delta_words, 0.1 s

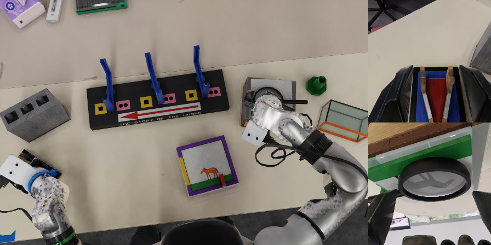R 206 854 301, 22 85 48, -90 -1 44, 80. L -408 891 151, -75 49 45, 53 2 85, 47. Camera 958, 0 96 28, 100 0 0

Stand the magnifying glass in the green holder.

R right 1 down 7 away 4 tipaway 0 open 1 L right 0 open 1
